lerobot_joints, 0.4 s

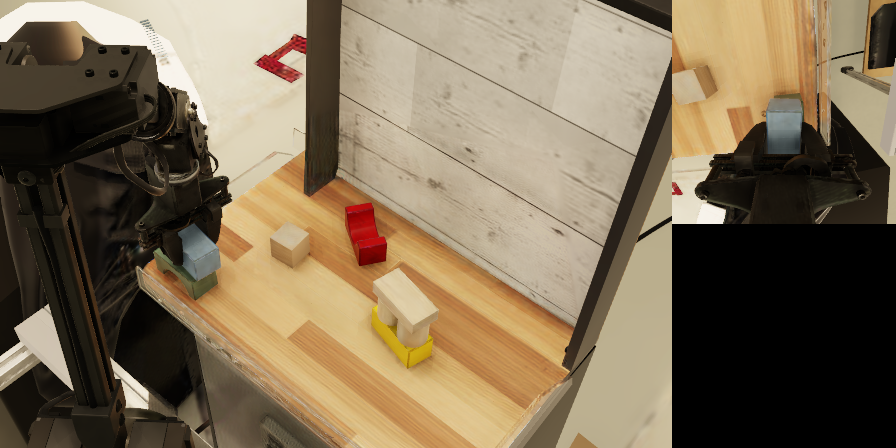R joints 40 8 34 1 49 -44, 207 172 54, -2 -1 -100, -99 12 1, 29. Camera -99 -299 677, 50 45 -74, 67 -74 0
{"j1.pos": 39.6, "j2.pos": 7.8, "j3.pos": 33.8, "j4.pos": 0.8, "j5.pos": 48.9, "j6.pos": -44.4, "grip.pos": 56}

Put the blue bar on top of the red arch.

{"j1.pos": 28.4, "j2.pos": 9.5, "j3.pos": 26.8, "j4.pos": 0.9, "j5.pos": 53.6, "j6.pos": -47.7, "grip.pos": 0}
